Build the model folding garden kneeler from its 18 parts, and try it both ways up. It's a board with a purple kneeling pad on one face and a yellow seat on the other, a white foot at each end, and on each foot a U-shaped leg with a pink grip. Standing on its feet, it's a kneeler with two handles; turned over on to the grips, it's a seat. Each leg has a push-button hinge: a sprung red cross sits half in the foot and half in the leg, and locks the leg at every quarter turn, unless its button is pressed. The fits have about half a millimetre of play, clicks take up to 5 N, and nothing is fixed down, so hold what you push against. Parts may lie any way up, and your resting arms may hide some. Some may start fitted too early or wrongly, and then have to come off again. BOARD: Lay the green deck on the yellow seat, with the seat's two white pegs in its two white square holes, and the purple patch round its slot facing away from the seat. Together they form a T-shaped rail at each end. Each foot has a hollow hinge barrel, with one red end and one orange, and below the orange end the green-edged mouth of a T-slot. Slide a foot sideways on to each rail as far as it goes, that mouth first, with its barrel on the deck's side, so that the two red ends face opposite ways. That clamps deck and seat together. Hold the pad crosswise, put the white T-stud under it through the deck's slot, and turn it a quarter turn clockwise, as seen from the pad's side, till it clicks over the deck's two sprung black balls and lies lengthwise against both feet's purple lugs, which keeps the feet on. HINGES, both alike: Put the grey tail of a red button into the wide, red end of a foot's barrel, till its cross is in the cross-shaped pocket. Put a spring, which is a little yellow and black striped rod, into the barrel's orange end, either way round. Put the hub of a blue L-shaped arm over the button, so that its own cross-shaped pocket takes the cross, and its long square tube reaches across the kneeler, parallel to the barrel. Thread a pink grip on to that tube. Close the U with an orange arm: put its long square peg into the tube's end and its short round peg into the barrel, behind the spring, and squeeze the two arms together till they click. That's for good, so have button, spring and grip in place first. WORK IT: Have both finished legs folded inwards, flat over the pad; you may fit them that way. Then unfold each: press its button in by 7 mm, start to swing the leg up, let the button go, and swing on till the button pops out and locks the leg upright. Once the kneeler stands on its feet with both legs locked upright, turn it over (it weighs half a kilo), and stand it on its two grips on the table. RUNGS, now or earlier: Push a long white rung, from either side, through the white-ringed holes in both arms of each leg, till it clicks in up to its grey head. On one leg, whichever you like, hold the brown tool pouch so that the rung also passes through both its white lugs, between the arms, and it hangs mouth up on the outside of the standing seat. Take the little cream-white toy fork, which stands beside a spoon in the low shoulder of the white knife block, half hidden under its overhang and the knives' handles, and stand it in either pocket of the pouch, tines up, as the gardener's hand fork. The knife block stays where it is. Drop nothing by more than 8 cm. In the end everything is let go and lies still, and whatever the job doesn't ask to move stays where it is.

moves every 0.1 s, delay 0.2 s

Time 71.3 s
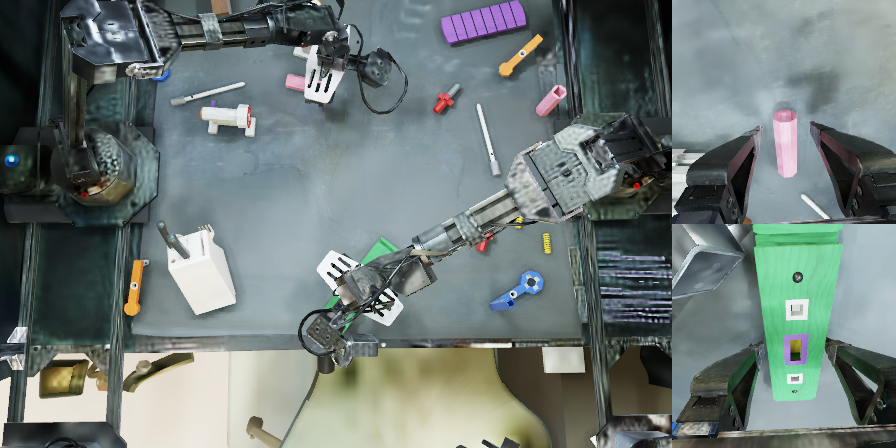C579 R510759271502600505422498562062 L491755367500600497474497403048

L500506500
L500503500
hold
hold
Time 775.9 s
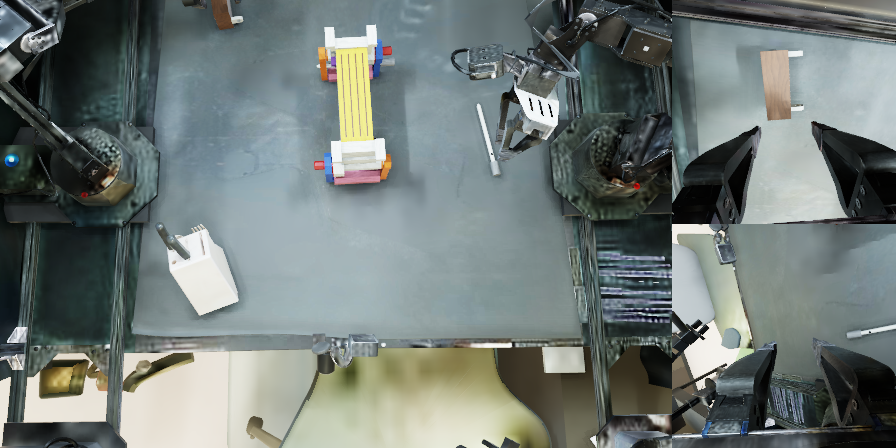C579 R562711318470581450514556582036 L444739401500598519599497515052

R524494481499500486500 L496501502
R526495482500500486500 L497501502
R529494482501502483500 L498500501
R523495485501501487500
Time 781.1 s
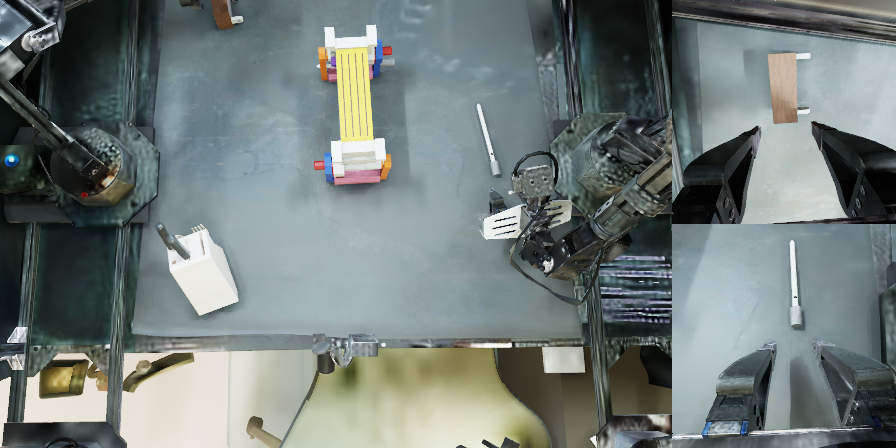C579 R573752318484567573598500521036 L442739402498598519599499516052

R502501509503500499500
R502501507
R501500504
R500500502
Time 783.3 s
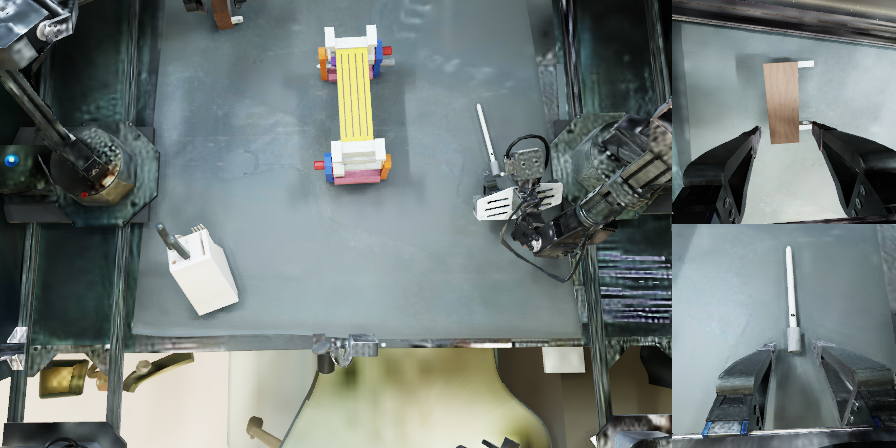C579 R572758328486566574598499519036 L442748404499598519599498516052

R500503502 L498507500
R500502502 L498506500
L499505500
L499504499
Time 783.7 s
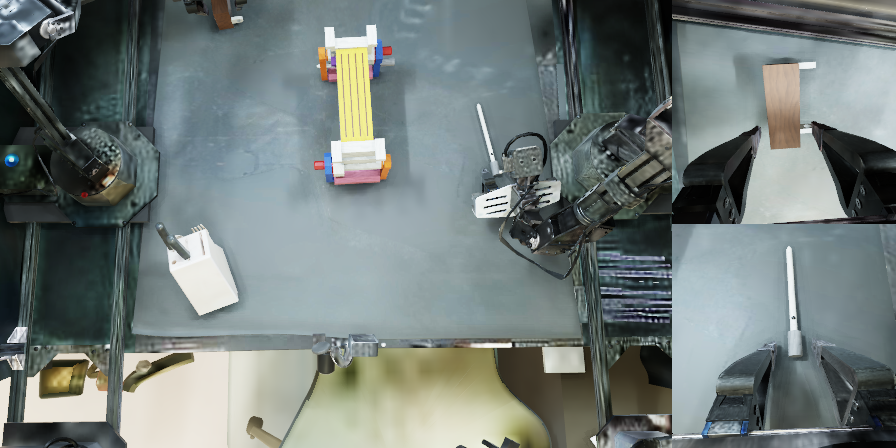C579 R572759329486566574598499519036 L442749404498598519599498516052

R501501500499500499464 L499504499499500501460
R501501500499500500464 L499504499499500501460
R501501500500500500478 L499503499499500501462
R502501500500500499488 L500503499499500501472
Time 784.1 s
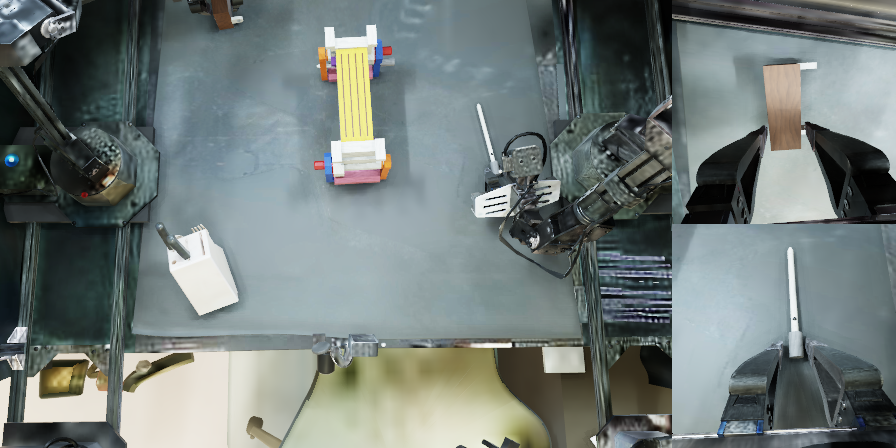C579 R572759329485566574598500520018 L442750404498598519599499516034

R501501500500500499488 L500503500499500501472
R501501500500500499488 L500502499499500501472
hold
L500502500
L500502499
L500502499
L500503499
L500502500
hold
L500502500
L500502500
L500502500
L500502500
L500502500
L500502499
L500502500
L500502500
L500502500
L500496500
L500490500
L501484498501503503490
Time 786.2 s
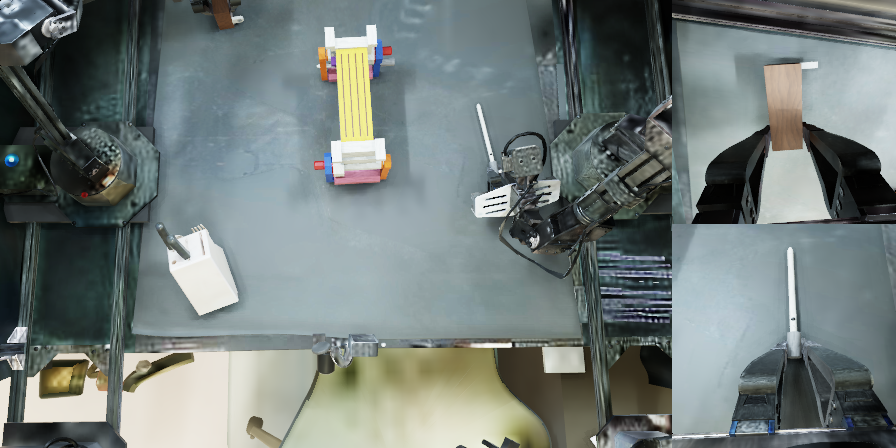C579 R572759329485566574598500520013 L442750404498598518599499516029

L504479498502506505490
L510480496504511508490
L514483493505515511490
L515487491506517513490
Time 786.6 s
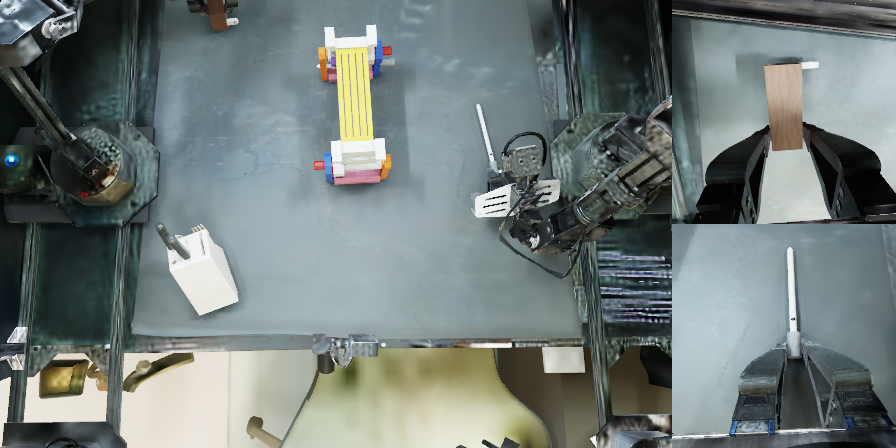C579 R572759329485566574598500520013 L440748403491598516599506514029

L513491491505517514490
L513494491505516515490
L512495491505516515490
L512495491505517515490
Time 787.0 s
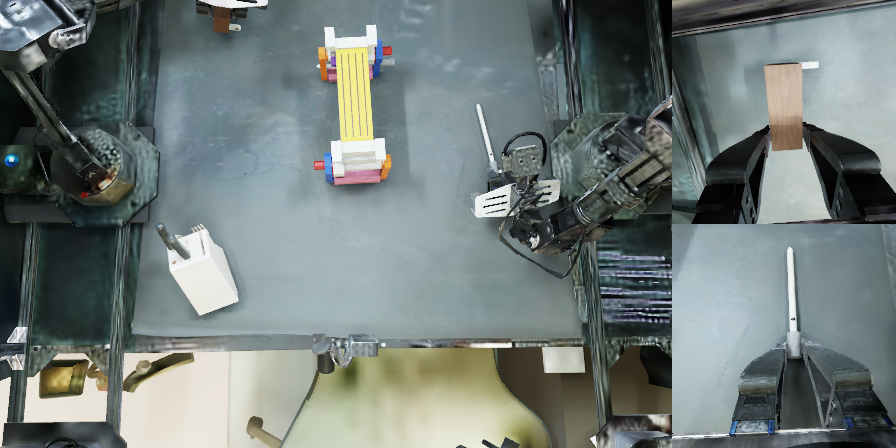C579 R572759329485566574598500520013 L443745399479595523597523495029

L512495491504517515490
L513494491504517515490
L512494491505517515490
L512494491505517515490
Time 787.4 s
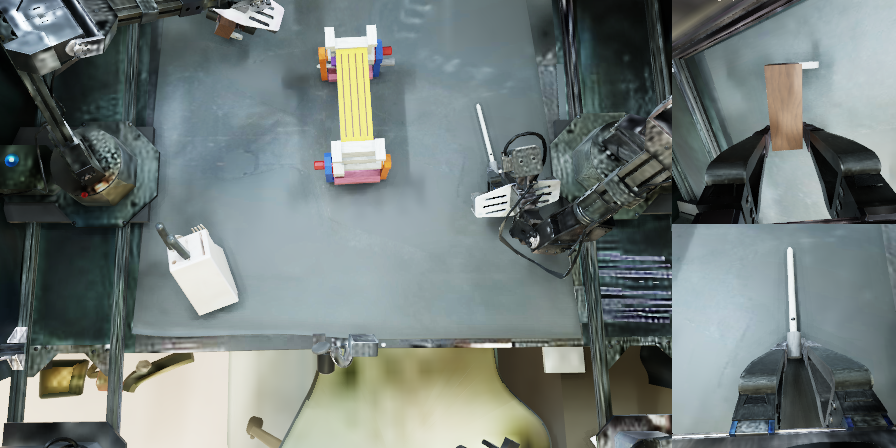C579 R572759329485566574598500520013 L446745395466589531588542479029

L512495491504517514490
L510500494503512510490
L508504496502508506490
L507505499502505503490
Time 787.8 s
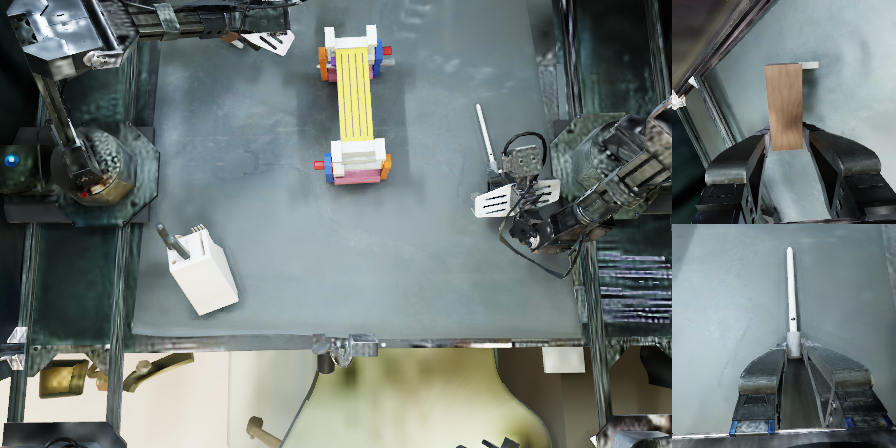C579 R572759329485566574598500520013 L449746392457580541574557465029

L505504499502504502490
L505504498501503501490
L504505498
L502506499
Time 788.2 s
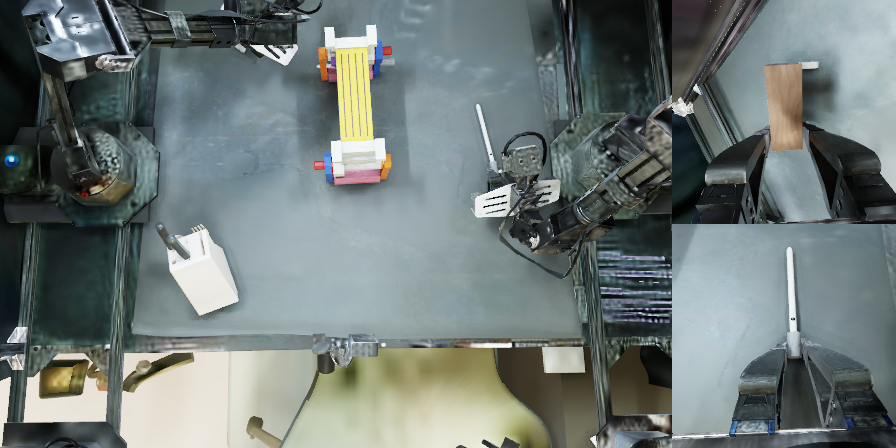C579 R572759329485566574598500520013 L450748391456578545569561461029

L502504499
L501502499
hold
hold
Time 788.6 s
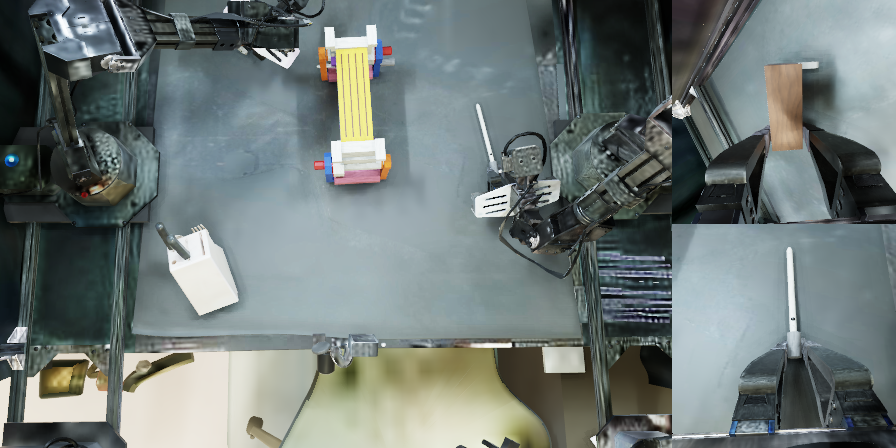C579 R572759329485566574598500520013 L450750391456578545569561461029

hold
hold
hold
hold
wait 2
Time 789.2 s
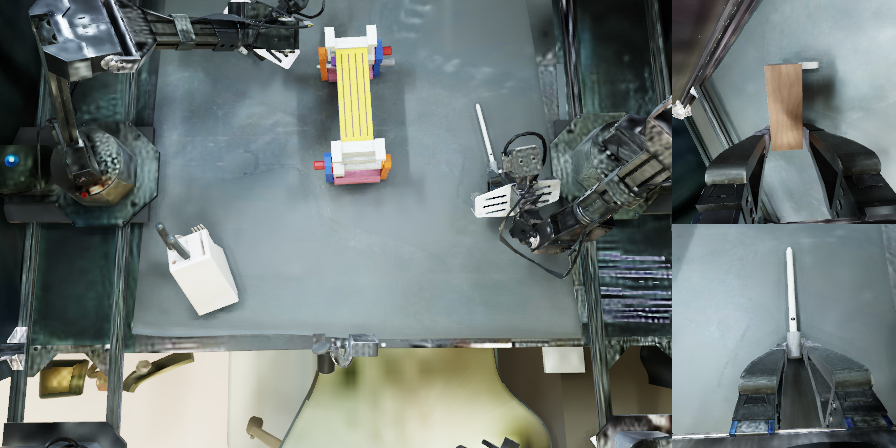C579 R572759329485566574598500520013 L450750391456578545568562461029

L501499499500500500514
L500500499500500500511
L500499499500500500509
hold
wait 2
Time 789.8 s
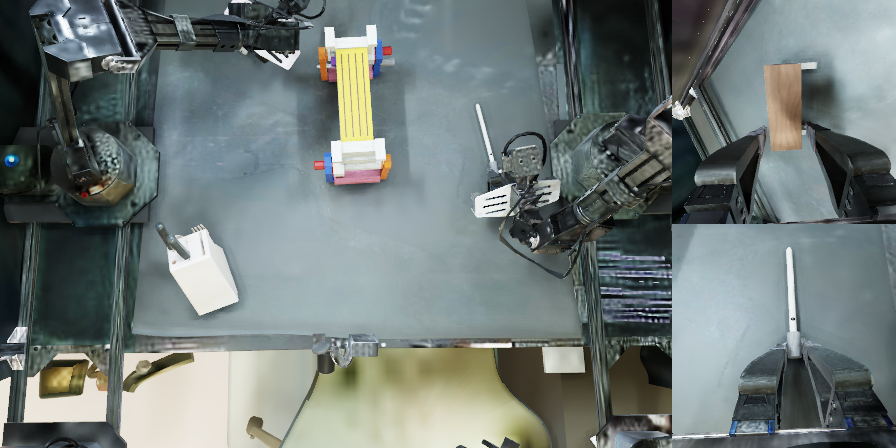C579 R572759329485566574598500520013 L451750391457578546569561461039

L503495497
L506490495
L510482491500500498524
L514475490500500496524
L511475494498500489513
L507477497496500483500
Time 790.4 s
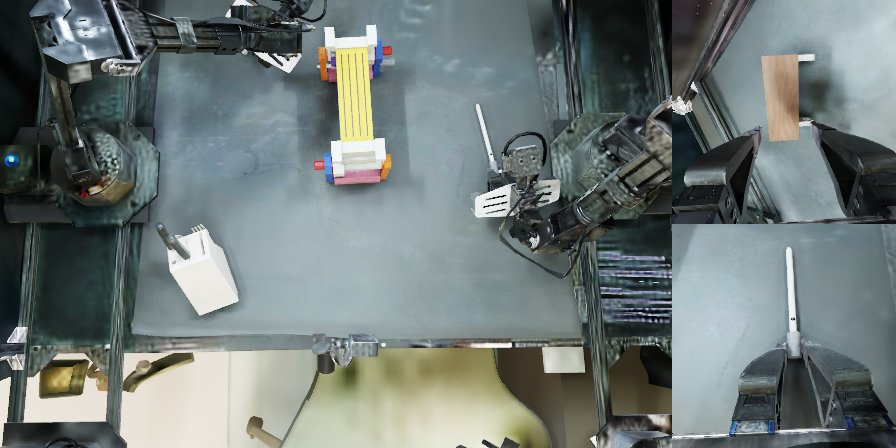C579 R572759329485566574598500520013 L452748388455577545568562461056

L500482502495500479500
L493487505494498478500
L490490506494498477500
L490491506494498477500
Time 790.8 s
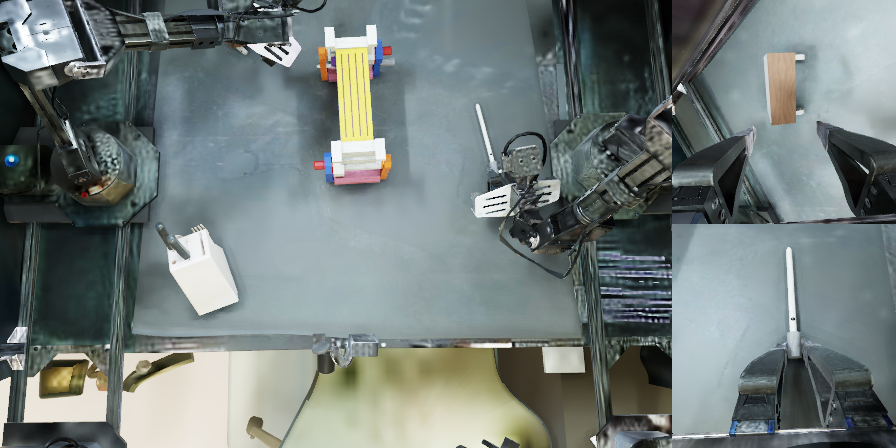C579 R572759329485566574598500520013 L454742386471586541578547458062

L490492505494499477500
L490492506494499477500
L490493506494499477500
L489494506494498477500
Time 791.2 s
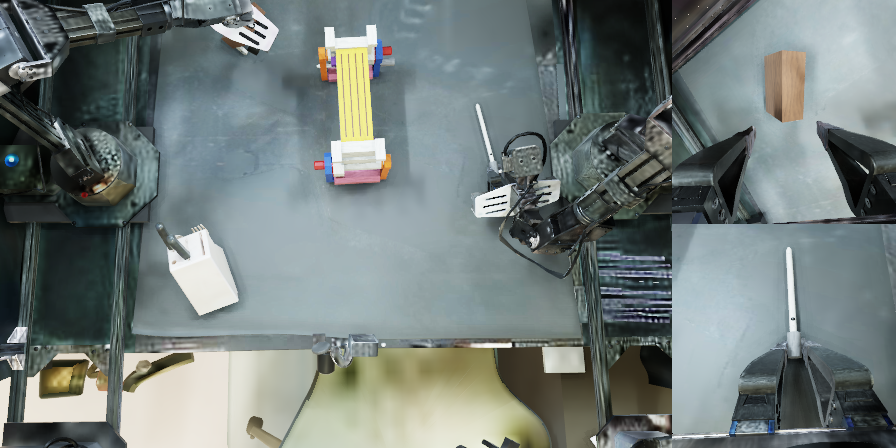C579 R572759329485566574598500520013 L450740387494594535587521456062

L489495506494498477500
L489495507494498477500
L489496507494497477500
L489497507494496477500
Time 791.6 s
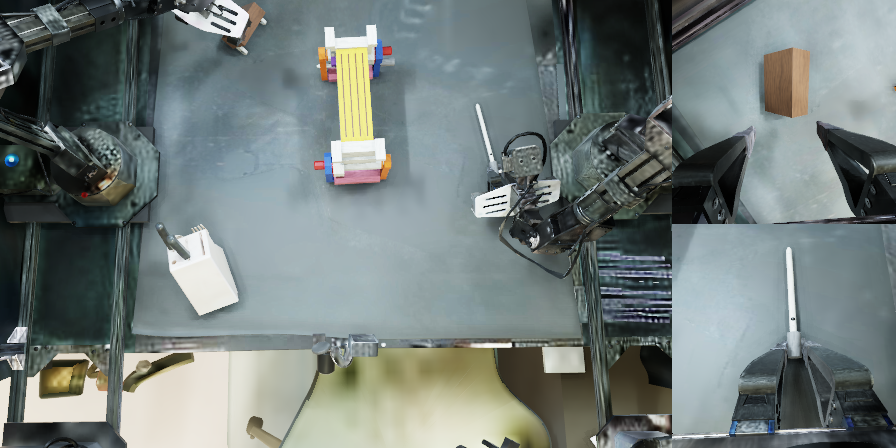C579 R572759329485566574598500520013 L445739388519594527589495455062

L490498507494496477500
L489499507494496477500
L490499508494495476500
L491500507493495476500
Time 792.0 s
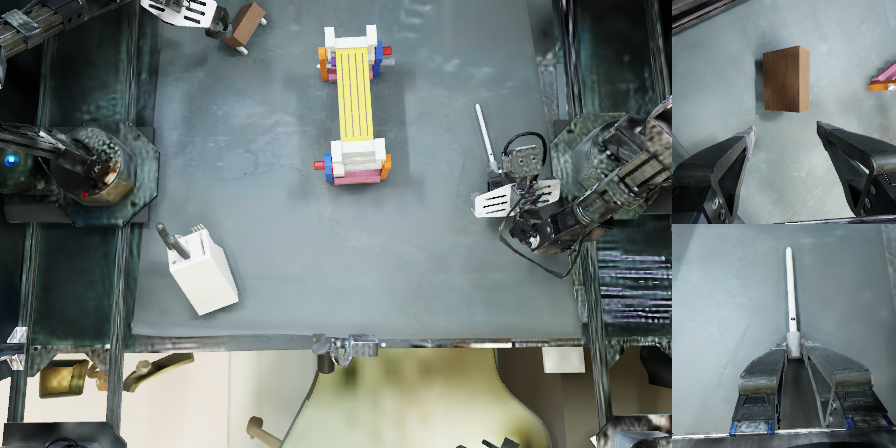C579 R572759329485566574598500520013 L441739389543588520584469456062

L491502507492495477500
L491504506492495477500
L492505505492496477500
L493506506492496477500
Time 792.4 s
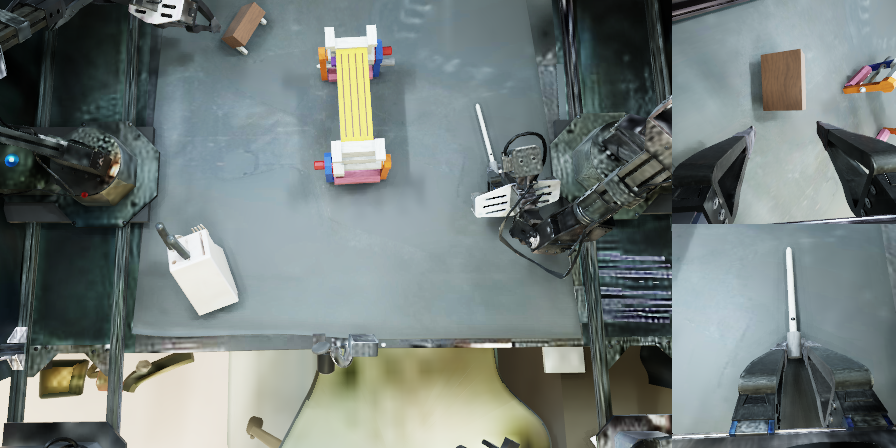C579 R572759329485566574598500520013 L437739390564575515573445460062

L498507506494496482500
L502507505496497487500
L505507504497498491500
L504505503498498494500
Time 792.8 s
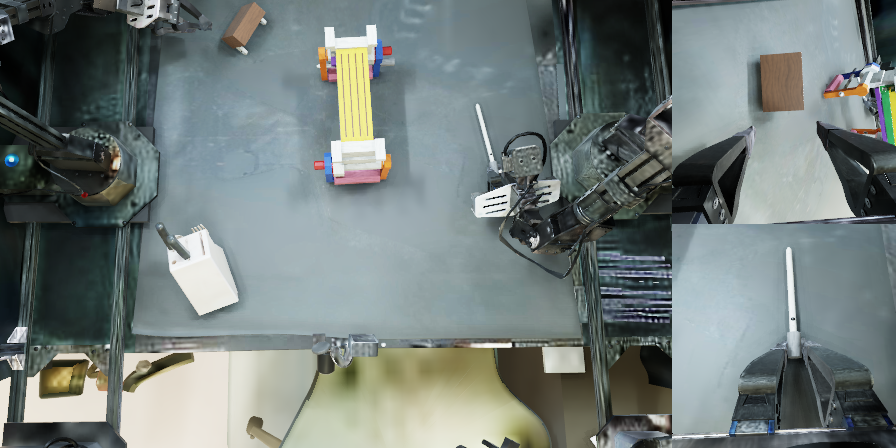C579 R572759329485566574598500520013 L435742390580559512560427466062

L503505505499498496500
L504505504
L505506504
L504504503
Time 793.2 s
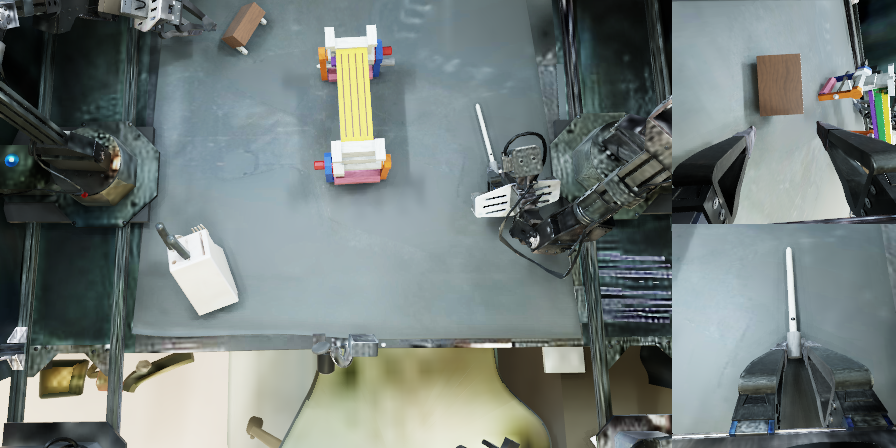C579 R572759329485566574598500520013 L437744391583555511555423468062

L503502503
L502501502
L501501503
L501501502
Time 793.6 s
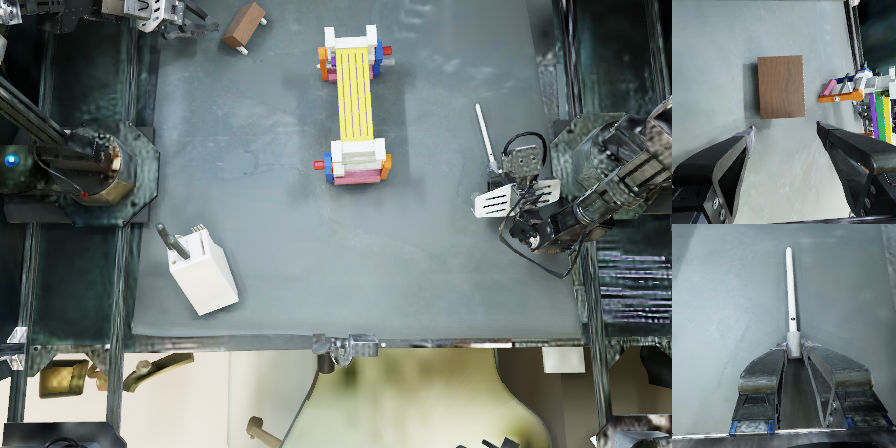C579 R572759329485566574598500520013 L438744391583554511555422469062

L501501502
L500500502
hold
hold
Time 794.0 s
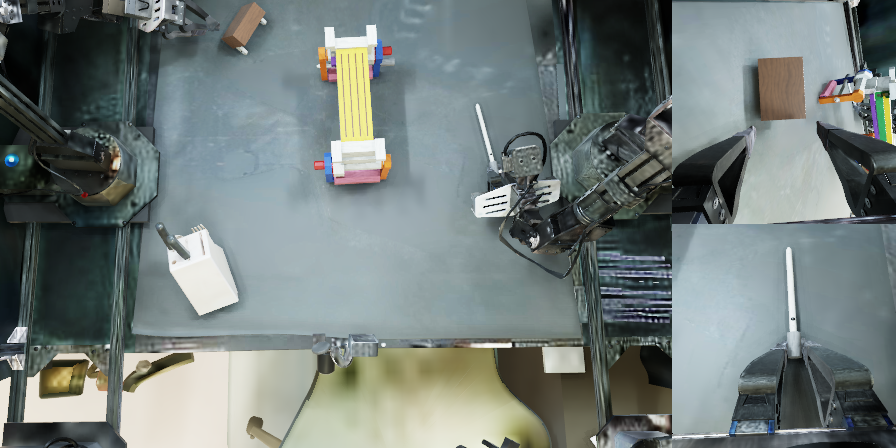C579 R572759329485566574598500520013 L438745391583554512555422468062

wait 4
L501501500
L502502501
L505503501
L507504501
L507504501
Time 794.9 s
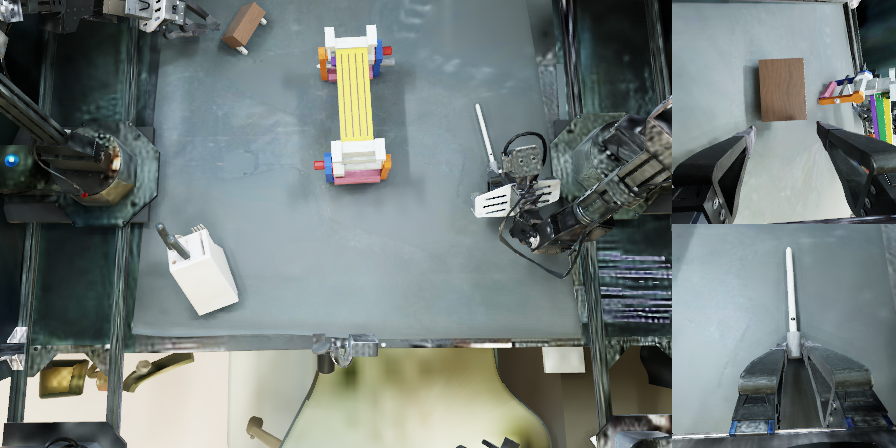C579 R572759329485566574598500520013 L439745392584554512554422469062

L506503502
L507504502
L506502502
L506501502
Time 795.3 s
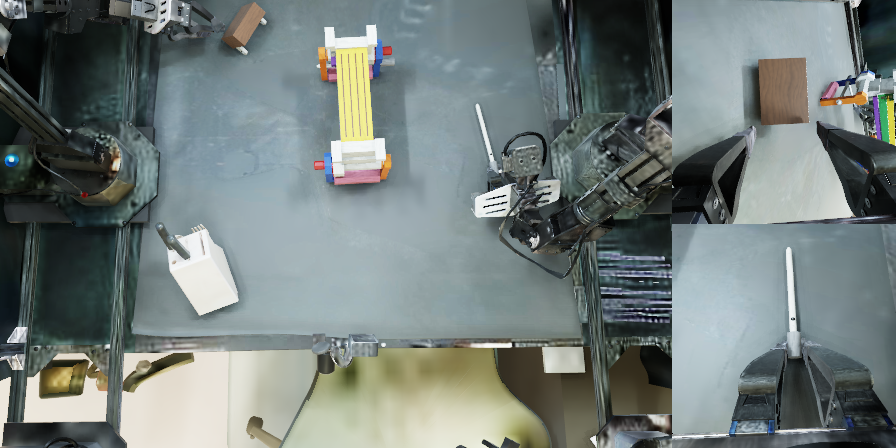C579 R572759329485566574598500520013 L441747392584554512554422469062

L506502504
L506502504
L507502504
L508502504
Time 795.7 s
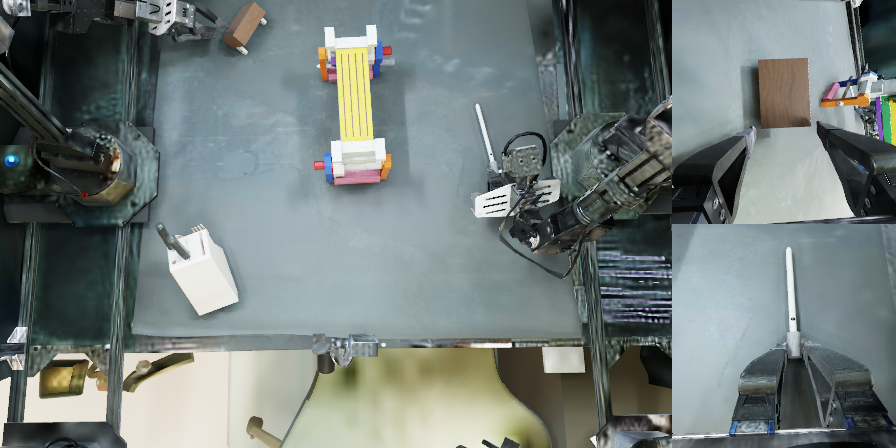C579 R572759329485566574598500520013 L442748392584554512555422469062

L509502504
L507501504
L507502504
L507502504
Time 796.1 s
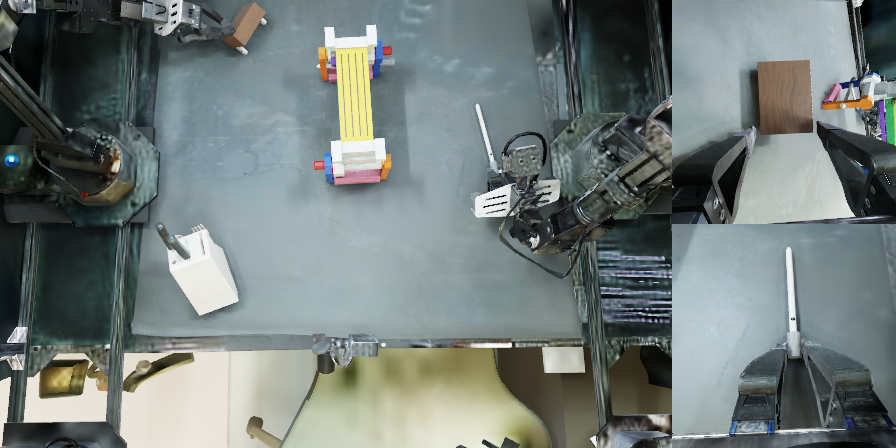C579 R572759329485566574598500520013 L444749392584554512555422469062

L507502503
L506501503
L505500503
L504499504
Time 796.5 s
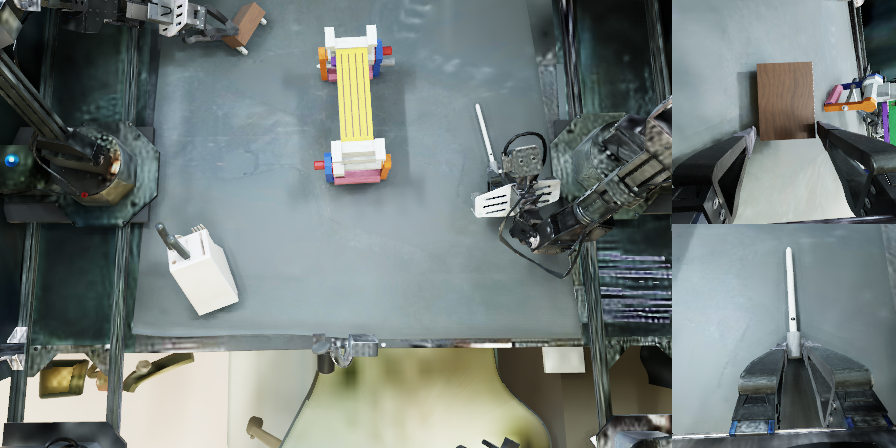C579 R572759329485566574598500520013 L446751393584554512555422469062

L503498503
L502498503
L502498502
L502498502
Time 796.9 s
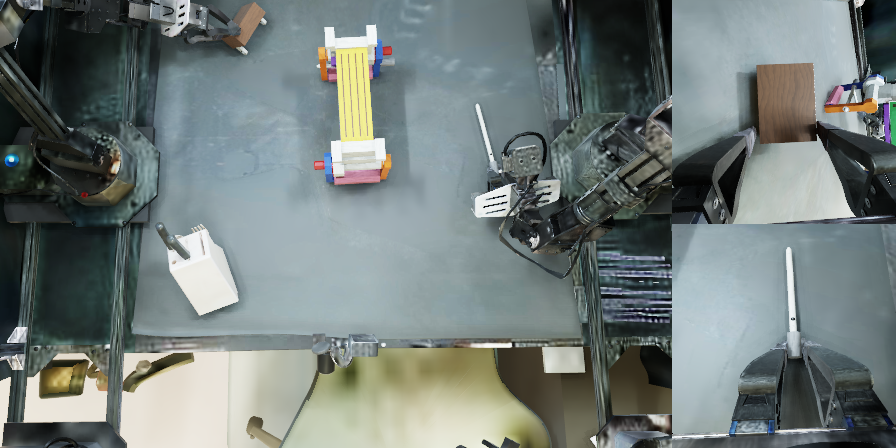C579 R572759329485566574598500520013 L447751393584554512555422469062

L502498502
L501499501
hold
hold
hold
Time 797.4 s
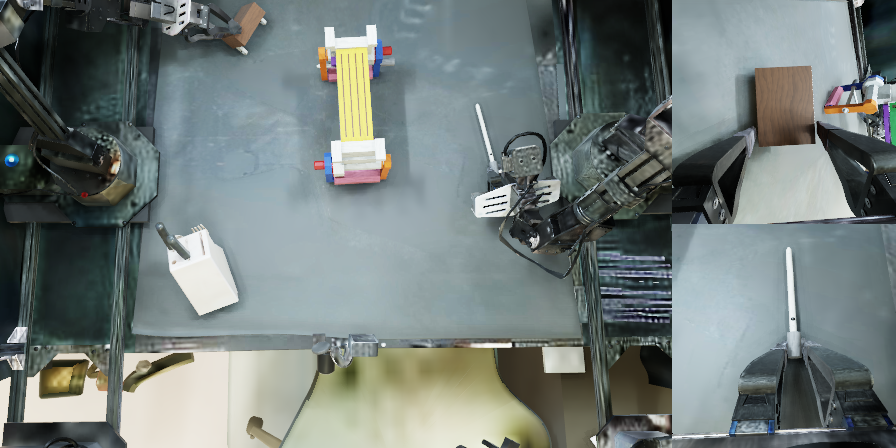C579 R572759329485566574598500520013 L447751393584554512554422469062

L500499500501499500460
L500499500501499500460
L499499500500500500460
L499500499500500500460
L499500499500500500460
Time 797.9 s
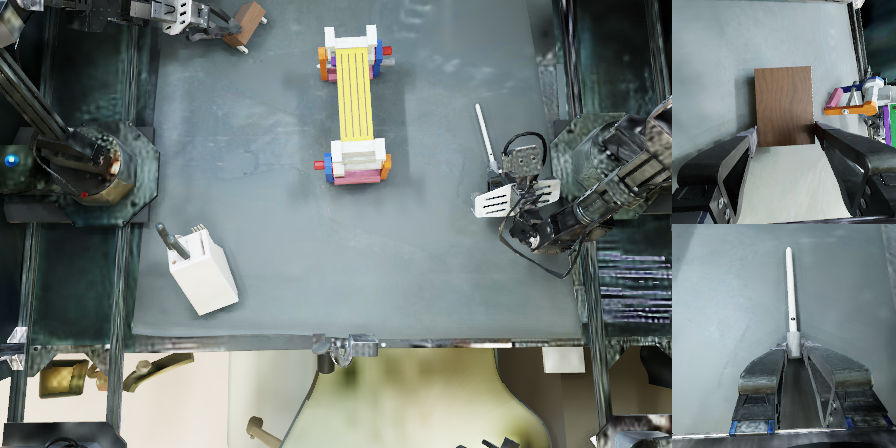C579 R572759329485566574598500520013 L448751394584553513555422468057

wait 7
R501495500 L499494500
R501488500 L499487500
R500477500499501496490 L490476496
R499469500499501493490 L482468492
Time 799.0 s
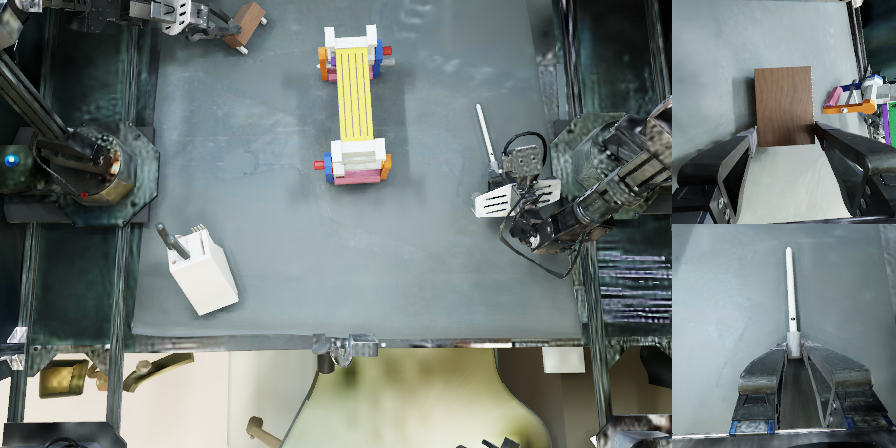C579 R572759329486566574598498520013 L448750393584553513554423468057

R496466499498502488490 L470464487499502500490
R495466498497503484490 L463465483498504501490
R494469497495503482490 L467472479495511503490
R494471497494503482490 L475478476493516505490
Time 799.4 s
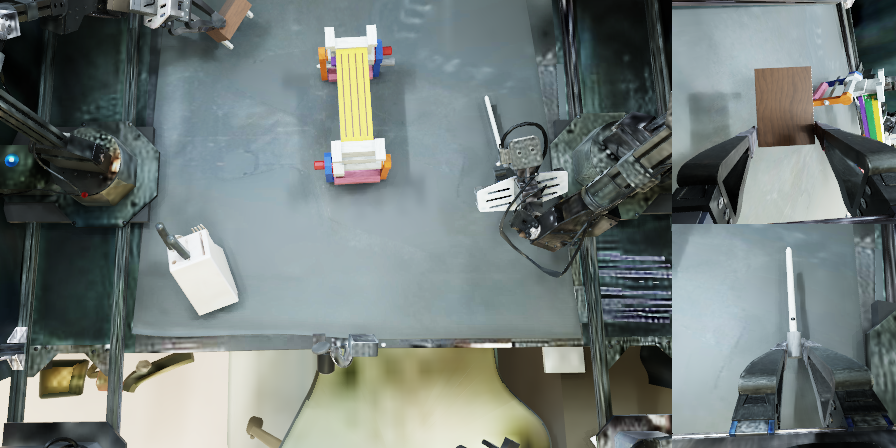C579 R574750330497567574597484519013 L441738390584553512554422467057

R493473497492503483490 L483481478493520506490
R493474497491503483490 L485481481493520507490
R492474497490503484490 L486482481493520508490
R492475497489503484490 L487482481494520509490
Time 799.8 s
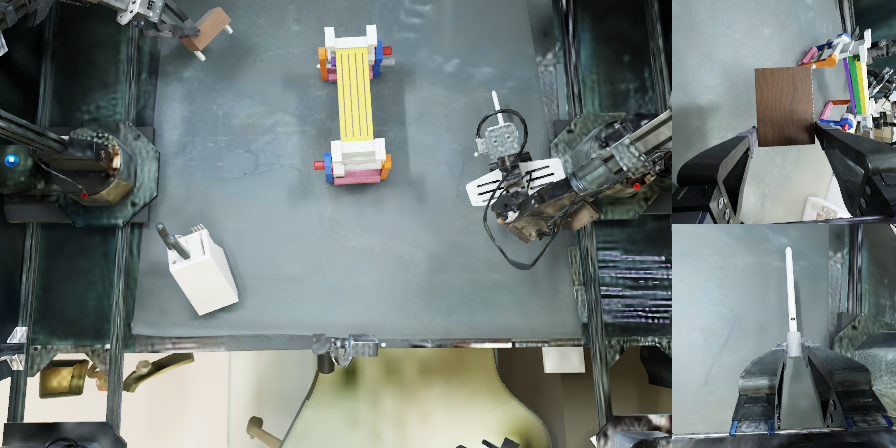C579 R575742330518570569590459518013 L433731380581558491552422464057

R492476498488503485490 L489483480494520510490
R493477499487503485490 L491483478495520511490
R493479499485502486490 L493483478496520512490
R492480499485502487490 L494484478496520512490
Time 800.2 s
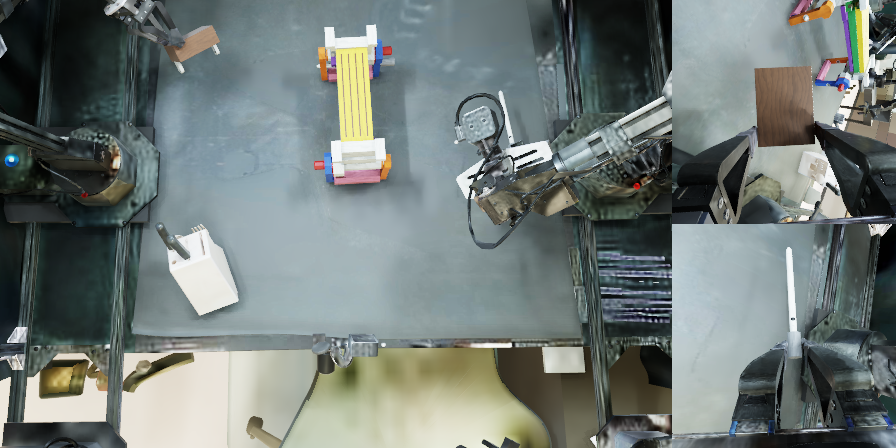C579 R575735330537572559578442523013 L428725372569564467551424459057

R491480499484502488490 L495485477497519513490
R492480499483502489490 L496485477498519514490
R492482499482502491490 L497485477500519514490
R492483499481503492490 L498486477501518514490
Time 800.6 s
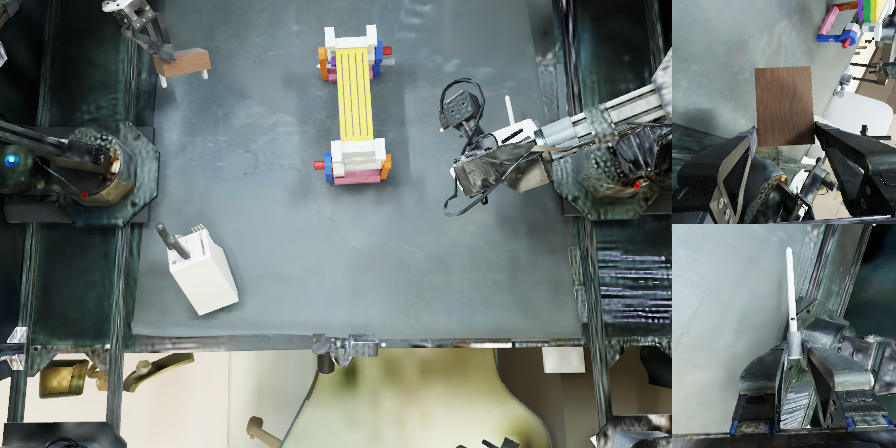C579 R575729329553573543566432534013 L426720363549571449551429451057

R491483499481503494490 L499487476502518515490
R491484499480502494490 L500487477504517515490
R491485499480502496490 L501488477505517515490
R492485500479502498490 L502489477506517515490
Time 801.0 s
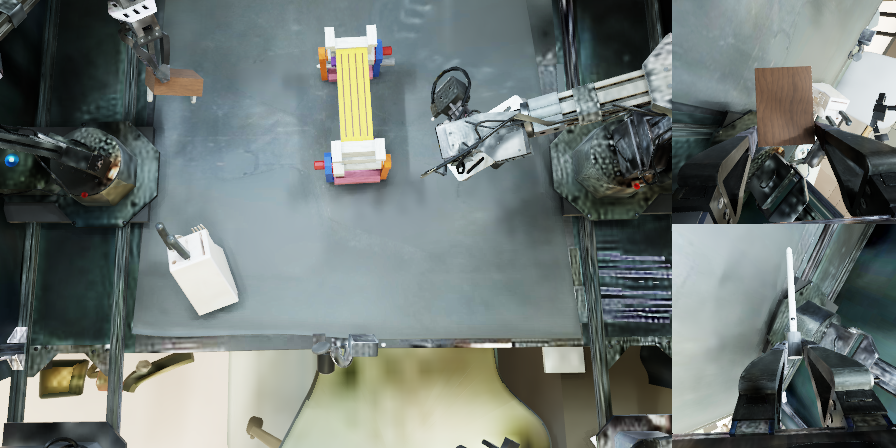C579 R574724329564573524557434548013 L425715354524577441550438440057

R491486500479503500490 L504489476507517514490
R491487500479503501490 L505490477509517514490
R491489500478502502490 L507490477510516513490
R491489500478502504490 L508491477511516513490
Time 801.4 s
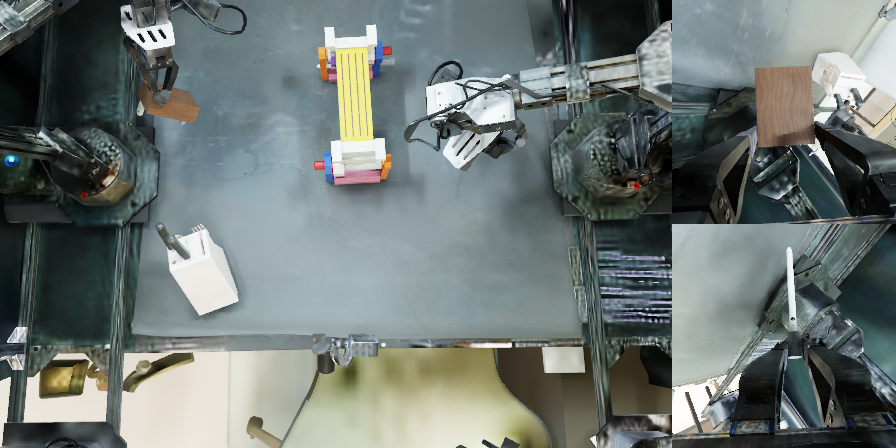C579 R573721328569572502555445563013 L425712344497582443546451426057

R491490500479502506490 L510492477513516512490
R491491501479503507490 L511493477514515512490
R491492501479503508490 L512494478515515510490
R490492501480503510490 L513495478515515510490
